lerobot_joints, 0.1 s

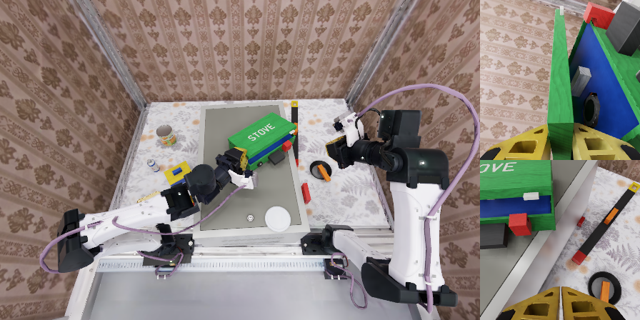R joints -4 59 88 -77 -26 -26, 227 -244 341, 62 41 -67, 54 -84 -1, 0. L joints -66 60 42 15 -24 72, 228 8 300, 77 -63 -8, -24 -18 -95, 13. Camera -108 3 845, 50 3 -87, 0 -100 -3
{"right_j1.pos": -4.5, "right_j2.pos": 59.3, "right_j3.pos": 87.6, "right_j4.pos": -76.5, "right_j5.pos": -26.1, "right_j6.pos": -25.6, "right_grip.pos": 0, "left_j1.pos": -66.2, "left_j2.pos": 60.2, "left_j3.pos": 41.6, "left_j4.pos": 14.7, "left_j5.pos": -23.8, "left_j6.pos": 72.1, "left_grip.pos": 14}

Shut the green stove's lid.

{"right_j1.pos": -4.5, "right_j2.pos": 59.3, "right_j3.pos": 87.6, "right_j4.pos": -76.5, "right_j5.pos": -26.1, "right_j6.pos": -25.6, "right_grip.pos": 0, "left_j1.pos": -66.5, "left_j2.pos": 61.0, "left_j3.pos": 39.8, "left_j4.pos": 17.9, "left_j5.pos": -26.3, "left_j6.pos": 75.3, "left_grip.pos": 28}
